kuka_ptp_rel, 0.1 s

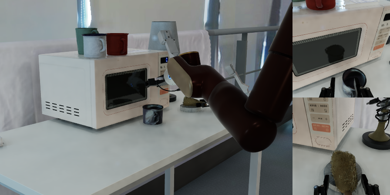R joints 10 41 -31 -74 43 -15 6, 578 -297 34, 94 30 -18, 31 -95 1, 65. L joints -17 22 28 -106 -31 37 9, 571 56 167, 84 -42 -34, -44 -90 0, 39. Camera -225 1095 407, 61 -76 -21, -78 -62 0

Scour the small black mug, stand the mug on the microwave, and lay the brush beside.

R: GRIP(65.6)
L: PTP_REL {A1 1.45, A2 0.82, A3 0.65, A4 0.47, A5 0.63, A6 -2.62, A7 -1.02}
L: GRIP(39.5)
